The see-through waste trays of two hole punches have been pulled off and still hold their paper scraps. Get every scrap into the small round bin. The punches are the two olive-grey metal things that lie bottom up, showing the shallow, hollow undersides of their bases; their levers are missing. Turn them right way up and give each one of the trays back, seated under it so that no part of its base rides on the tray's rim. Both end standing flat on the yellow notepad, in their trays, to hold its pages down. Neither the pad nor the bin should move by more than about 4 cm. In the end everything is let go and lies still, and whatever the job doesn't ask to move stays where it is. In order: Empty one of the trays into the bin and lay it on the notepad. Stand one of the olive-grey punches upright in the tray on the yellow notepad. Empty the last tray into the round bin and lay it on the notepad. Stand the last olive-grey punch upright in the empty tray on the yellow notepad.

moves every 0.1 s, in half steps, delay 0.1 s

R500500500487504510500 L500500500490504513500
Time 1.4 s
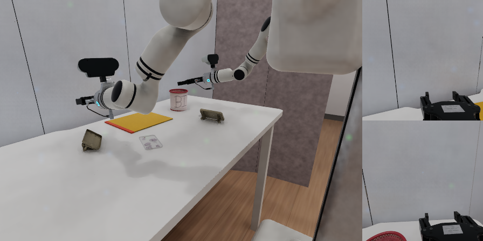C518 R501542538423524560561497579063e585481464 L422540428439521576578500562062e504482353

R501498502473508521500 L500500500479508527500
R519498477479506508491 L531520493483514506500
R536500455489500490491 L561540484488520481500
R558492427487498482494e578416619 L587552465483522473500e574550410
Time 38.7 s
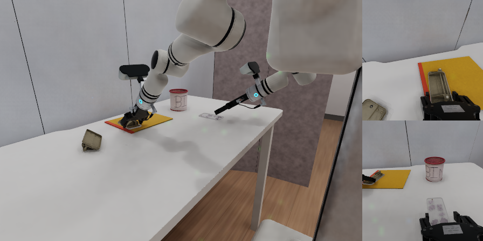C518 R539561468433557548558500581060e626486461 L453566439455570555577499563061e514489348

L505482490499502498500
L511468479
L509454454494506499500
L517452436492508498500
L510454417491512496500
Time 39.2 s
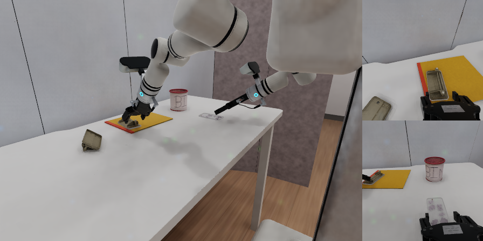C518 R539561468433557548558500581060e626486461 L457559434459572555580500560061e513488340

L509460403487516494500
L485468392485516495500
L473474395485516495500
L451482394488514496500
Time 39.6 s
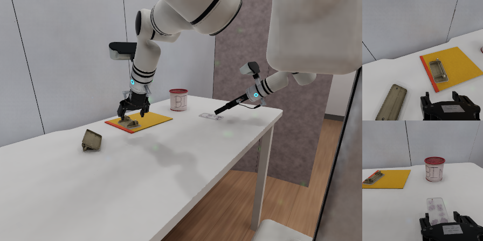C518 R539561468433557548558500581060e626486461 L458552416469579553587500550061e505481323

L438486399491512496500e467444445
L422496400491508496500e475454466
L423502409494506494500
L429512431495502496500
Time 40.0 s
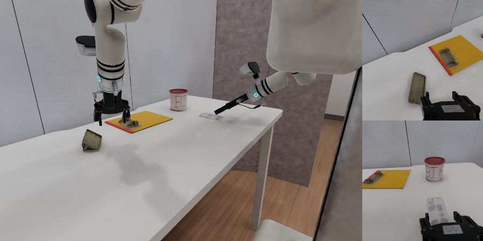C518 R539561468433557548558500581060e626486461 L447550396478583551592501539061e498471313

L436522450496500498500
L458532474
L470532490499500498500
L489518502
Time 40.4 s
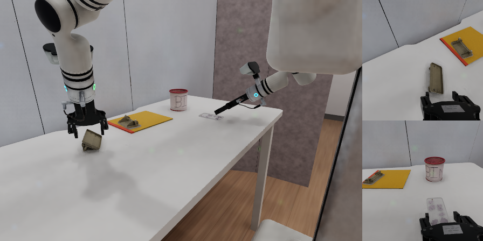C518 R539561468433557548558500581060e626486461 L436556386479585549593501537061e494468315

L496504505
L498498504
L497498502
L497498502
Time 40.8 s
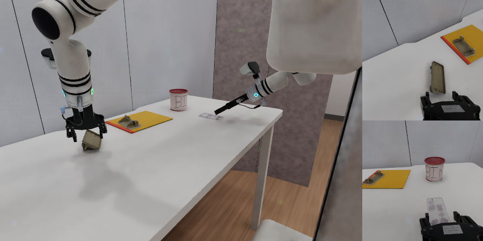C518 R539561468433557548558500581060e626486461 L436557387480585549593501537061e493469318

hold
hold
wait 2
L500504504
L498508508
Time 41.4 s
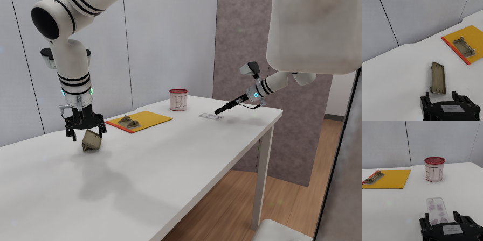C518 R539561468433557548558500581060e626486461 L435557387480585549593501537061e493469318

L498510508
L495510508
L495512508
L496510509
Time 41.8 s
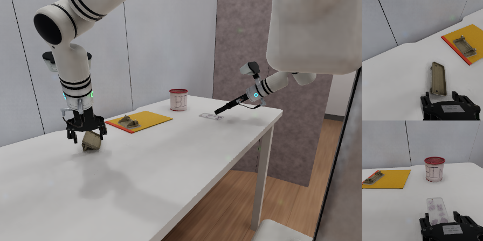C518 R539561468433557548558500581060e626486461 L435559388480585549593501537061e493470321

R498504501 L498510508
R497508502 L496510509
R497508502 L497508507
R495506503 L497508507
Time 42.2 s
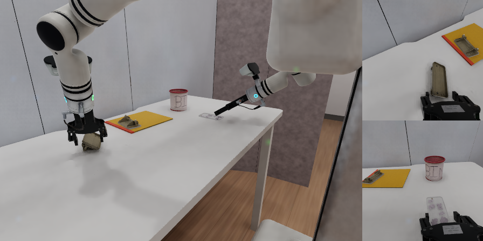C518 R539563468434557548558500581060e625486461 L434561390480585549593501537061e493471323

R492508502 L494512506
R492506502 L497510507
R494506501 L498508508
R495508503 L495510508
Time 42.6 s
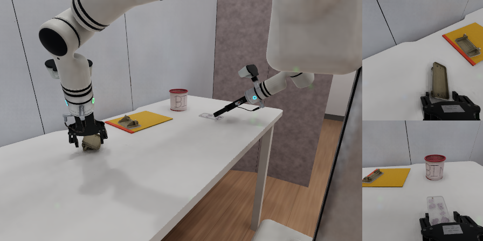C518 R539564469434557548558500581060e624486460 L434563391480585549593501537061e492472326

R495508503 L496508505
R494506501 L497508507
R496506500 L495510508
R498504501 L497510507
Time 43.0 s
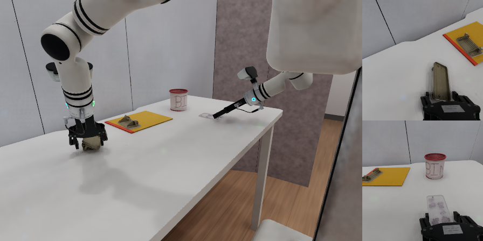C518 R538566469434557548558500581060e623487460 L433565392480585549593501537061e492472329

R498504501 L497508507
R497506499 L495510508
R497506499 L495508508
R497506499 L499504506
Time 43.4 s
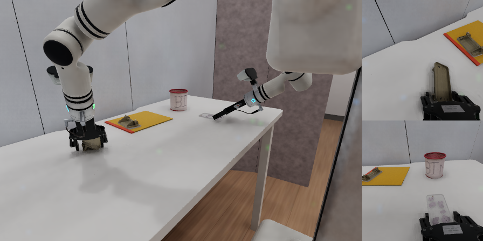C518 R538567469434557548559500581060e623487459 L433567393480585549593501537061e492472332

R499508498
R499510498
R500500500
R500500500500500500500
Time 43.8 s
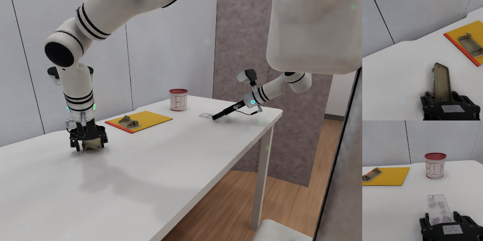C518 R537568470433556549558499581061e622488459 L433568394480585549593501537061e492473333

hold
hold
hold
hold
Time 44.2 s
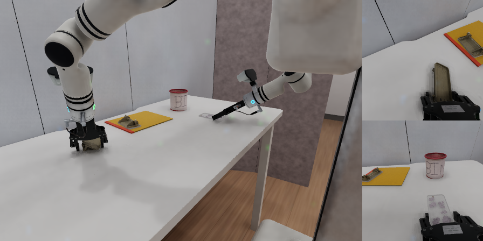C518 R537568470433556549558500581061e622488459 L433568394480585549593501537061e492473333

R500500500500500500460 L502500499500500500460
R500498500500500500460 L502498499501502497460
R500500500500500500460 L501500497499502498460
R500500500500500500460 L499500498500498500460
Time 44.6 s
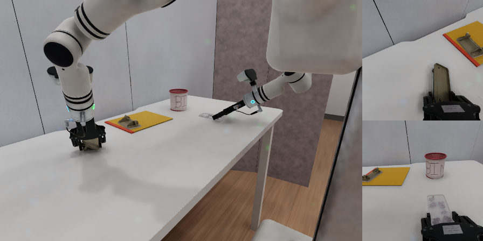C518 R537567470433556549558500581054e622488459 L433567394481585549593500537047e492472333

R500500500500500500460 L501500497500500500460
L501500497500500500460
hold
R499482503 L503482501500504500490
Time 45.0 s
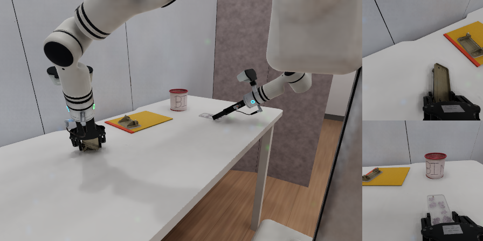C518 R537567470433556549558500581054e622488459 L433567394480585549593500537047e492472333

R496464505 L507464503501506502490
R487442517500500500490 L514442508504520507490
R481430523499500498490 L528434511504532510490
R472418534497500499490 L542430514507544515490
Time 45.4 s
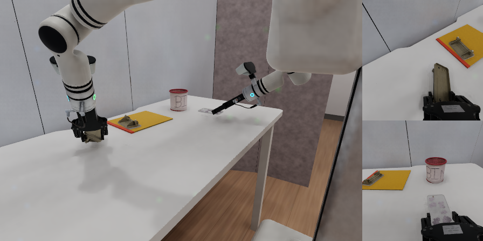C518 R536560471434557548558499581054e624485463 L436560395484584552596502527047e492471327

R466416540496498498490 L553430521510558520490
R456422551498496497490 L563432522514564522490
R446430557497496495490 L568432526517566525490
R438442564497496495490 L571438527521566527490
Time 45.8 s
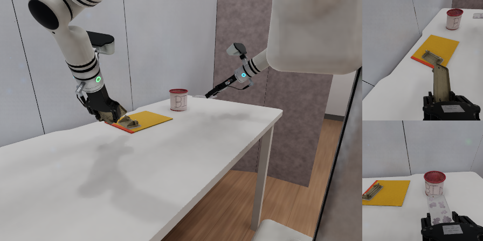C518 R529545479435561545557500582054e621477475 L448546399497578563597517484047e492468319

R430452566497494495490 L568442526523566530490e500488481
R438468564497494495490e444432558 L565448526526562531490e500492488
R445478560498494497490e450436545 L561454523527560533490
R467484539 L561460523532558532490
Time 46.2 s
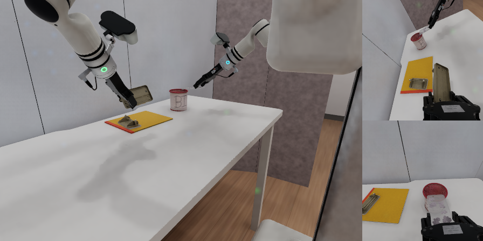C518 R517539491437566540555501584054e611466486 L462535405513567573571545446047e493467316

R485488518 L562462525534558533490
L562464528537554534490
L561460531541552536490
L563462530544548537490
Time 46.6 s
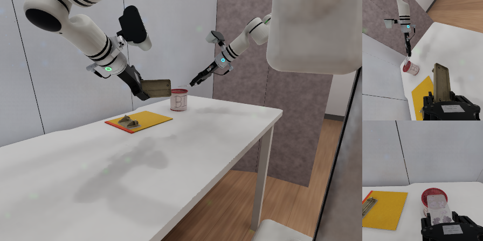C518 R514537494437566540554501584054e608462489 L474528409529554579528574439047e494470319

L562462528545546536490
L562462528548544536490e498508527
L560460529551542537490e496506531
L552466524543534532490
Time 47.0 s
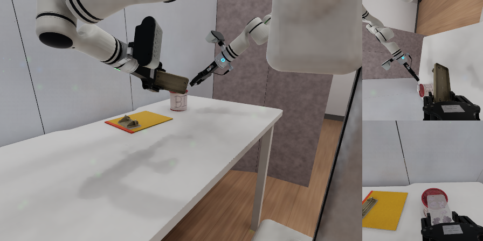C518 R514537494437566540554501584054e608462489 L486520414544537582484593467047e494473324

L546472521536528525490
L524482513521514511490
L510490508506504501490
L500494504
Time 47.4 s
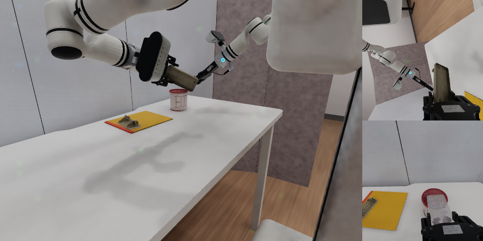C518 R514537494437566540554501584054e608462489 L493517416552527581467594489047e494474328

L499496503
hold
L501496502
hold
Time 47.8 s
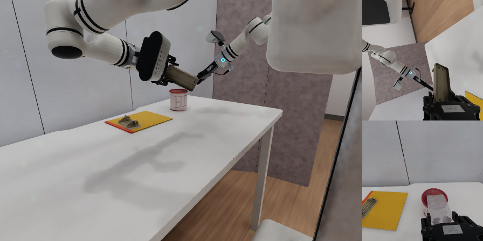C518 R514537494437566540554501584054e608462489 L494516417552527581467594490047e494474328

hold
hold
hold
R498496501493500488490
R495492503486500478490
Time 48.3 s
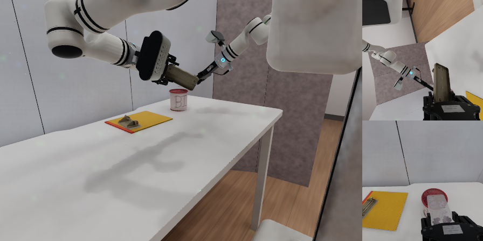C518 R515538494438568539554500584054e607460489 L494516417552527581466594490047e494474328

R483476510483500473490
R483476510479498466490
R479470515482498467490
R477470516484498470490
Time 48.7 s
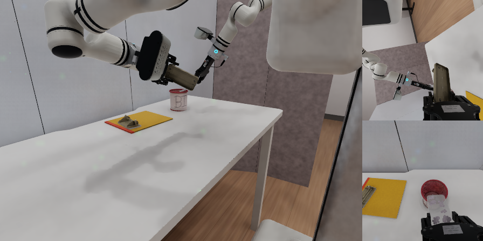C518 R514537494457586528553499585053e595445494 L494516417552527581466594490047e494474328

R480478513491492477490
R484484512498484485490
R492496517511466491490
R490500522522452494490
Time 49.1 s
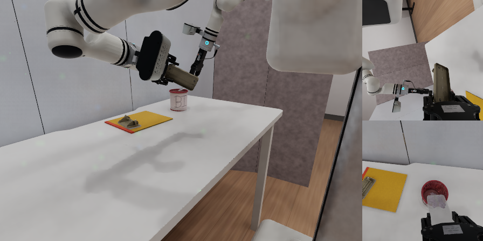C518 R511533497468593521541494591053e586435493 L494516417552527581466594490047e494474328

R489500528529442494490
R485498533532436495490
R483496534534434493490
R482496532533434492490
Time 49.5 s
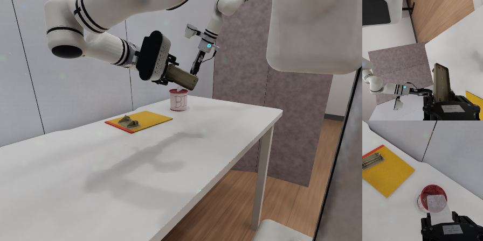C518 R509533503463589525496472596053e586434493 L494516417552527581466594490047e494474328

R479496527533434489490
R476494522535436488490
R475496513537434487490
R473498505536432485490
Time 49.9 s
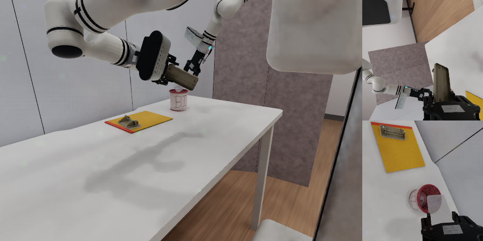C518 R506533509458586528449452571053e585432492 L494516417552527581466594490047e494474328

R475496501537434484490e471482487
R473494498538438486490e470480486
R471488492539436488490
R476488487540436489490
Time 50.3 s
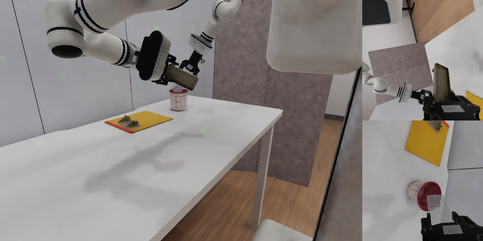C518 R502532511454583532419446522053e580429490 L494516417552527581466594490047e494474328

R485492488543442490490
R489492486547444492490
R492496484548448494490
R501502486548452494490
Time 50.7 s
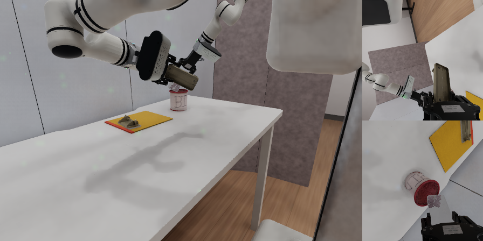C518 R497529510444574537417453468053e579430490 L494516417552527581466594490047e494474328

R504504483550460497490
R505504481549464500490
R506510475545470505490e491552489
R508508479545476508490e488560484
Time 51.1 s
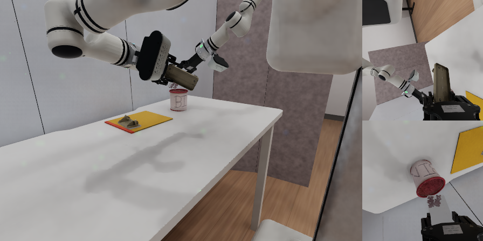C518 R497528508432558545432473432053e580438490 L494516417552527581466594490047e494474328

R501506476532482506490
R504510479521490504490
R505508492511496503490
R503508493
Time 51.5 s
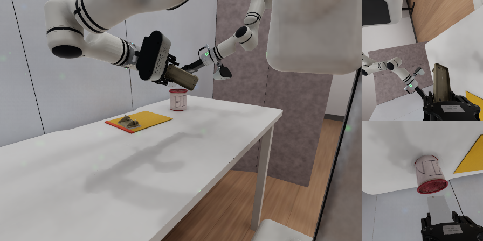C518 R497528505425545549441487420053e579446487 L494516417552527581466594490047e494474328

R506500499
R506492499
R507474496497502502490
R505456492493504504490
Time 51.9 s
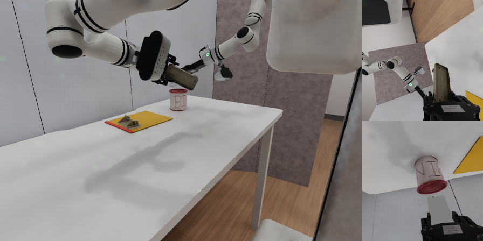C518 R498527504425544548441487420053e579446487 L494516417552527581466594490047e494474328

R501456486472514515490
R497462480453524527490
R498486473432534535490
R497506469416540540490
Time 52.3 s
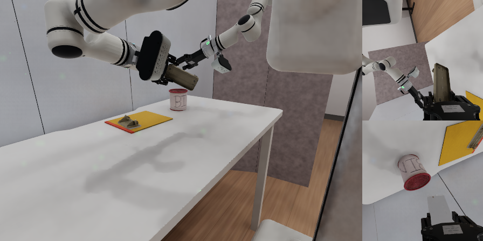C518 R496518500424545546436458436053e583442490 L494516417552527581467594490047e494474328

R495516465410542541490e535528507
R495518465409544539490e532532502
R483526457409546539490
R481544450407546536490
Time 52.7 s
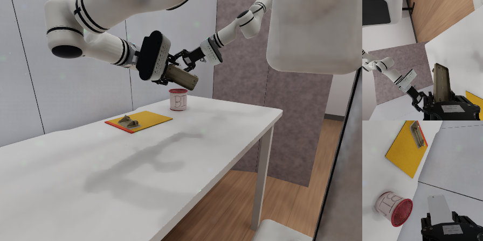C518 R493518493422548540448415500053e589449491 L494516417552527581467594490047e494474328

R475574440408546533490
R465590435407548531490
R459608422404548531490e492604423
R454610418404550531490e485598406
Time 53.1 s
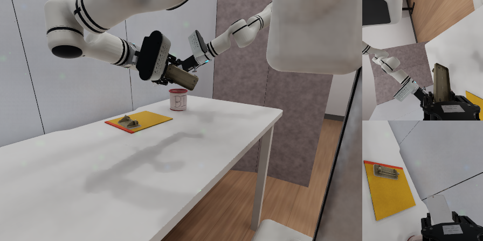C518 R485530484422552534484430569053e592467482 L494516417552527581467594490047e494474328

R453606419411546527490
R456606417414544525490
R469602430435532516490
R481598439454520509490e464526414
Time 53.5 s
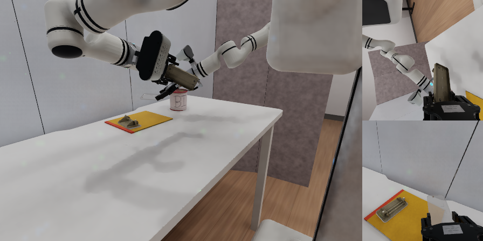C518 R475549473421554529524484596053e589483463 L494516417552527581467594490047e494474328

R492576460476510503490e465508444
R494552478
R496526486
R501512486
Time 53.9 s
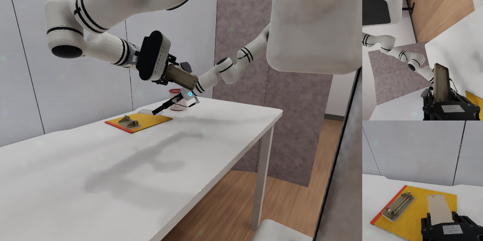C518 R473562468421556527532499595053e583486451 L494516417552527581467594490047e494474328

R498500492
hold
hold
R501506497
R501512497
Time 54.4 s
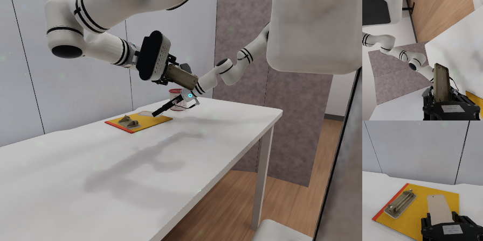C518 R473563466421556526531499595053e582486450 L494516417552527581467594490047e494474328

R499512498
R498508501
R498506501
R498506501
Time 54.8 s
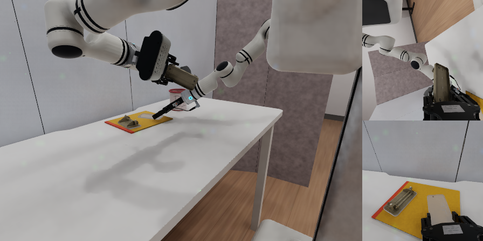C518 R474566466421556526531500595053e579485449 L494516417552527581467594490047e494474328

R497506502
R498506504
R500500500
R500500500
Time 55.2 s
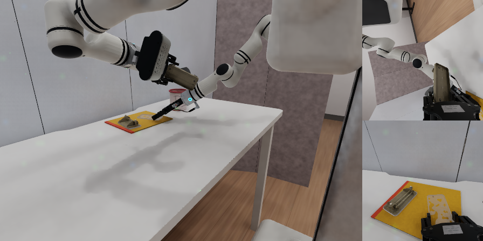C518 R473566466421556526530499595053e576483449 L494516417552527581467594490047e494474328

hold
hold
hold
hold
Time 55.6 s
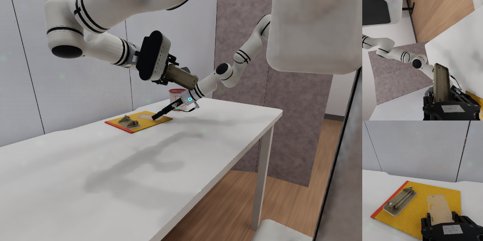C518 R473566466421556526531499595053e575482450 L494516417552527581467594490047e494474328

R500502500498500501514
R500502500498500501509
R502500499502498499508
hold
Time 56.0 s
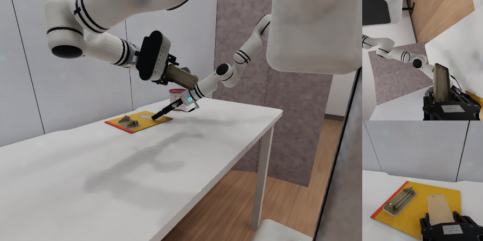C518 R473567466421556526531500595059e575482449 L494516417552527581467594490047e494474328

hold
hold
hold
R501488502 L516510511508480486490
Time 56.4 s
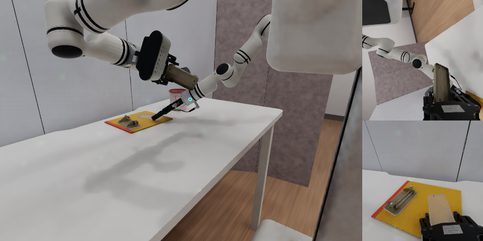C518 R473567466421556525530500595061e576482451 L494516417552527581467594490047e496475328

R500474500 L534518521515460474490
R517458501489496505500 L546546518516454469490
R538450500478490506500 L542558519516456469490
R566438511469482507500 L526540512509474480490
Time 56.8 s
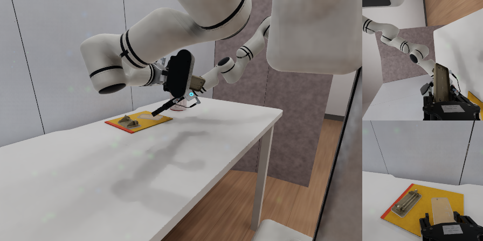C518 R474560463419556519526504597061e583482459 L499522420533512594483598493047e511485322

R580426512465476508500 L510512505504492491490
R596422514461472505500e626456587
R602424510460468504500e626472545
R606432496457466503500 L504498502
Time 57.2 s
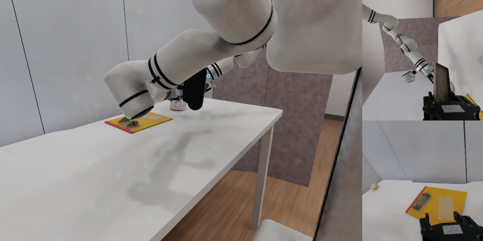C518 R489544462415551488506533594061e604476477 L501525421526508596490599494047e518489323

R610452477460462499500 L504498502
R595450451455464499500
R581450441457464498500 Le491496494
R567460419458464497500e473492510 Le491494494
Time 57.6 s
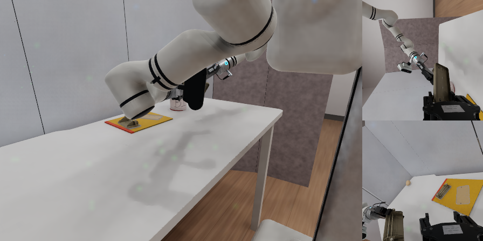C518 R509532455423541451483561578061e616474480 L502525422527507596490599495047e518489323

R556464407460464499500 L496502498
R542470411464468499500
R531476420471472499500
R513484452486484499500
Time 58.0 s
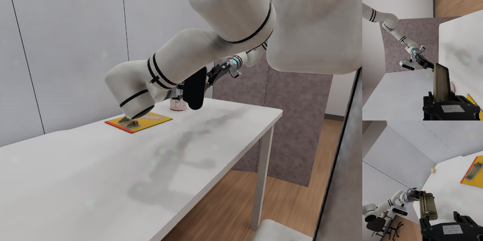C518 R521526438439526425470579553061e610474480 L501525422527508596490599495047e517488322

R500492481496496500500
R496496498
hold
hold
